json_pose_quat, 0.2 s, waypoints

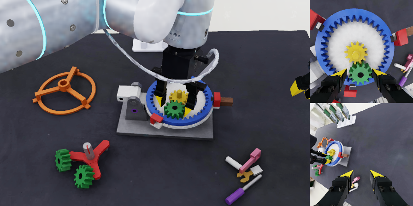R 589 -322 169, 21 41 -89, 8 -91 -40, 39. L 627 -35 100, -15 9 -98, -52 -85 0, 59. Camera 128 17 686, 66 0 -75, -4 -100 -3
{"right": {"position": [0.589, -0.322, 0.169], "rotation": [0.210, -0.971, -0.018, -0.110], "gripper": 0.039}, "left": {"position": [0.627, -0.035, 0.100], "rotation": [0.025, -0.959, 0.269, 0.084], "gripper": 0.059}}

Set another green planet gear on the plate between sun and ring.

{"right": {"position": [0.589, -0.323, 0.169], "rotation": [0.210, -0.971, -0.017, -0.111], "gripper": 0.040}, "left": {"position": [0.631, -0.038, 0.121], "rotation": [0.024, -0.959, 0.270, 0.081], "gripper": 0.058}}
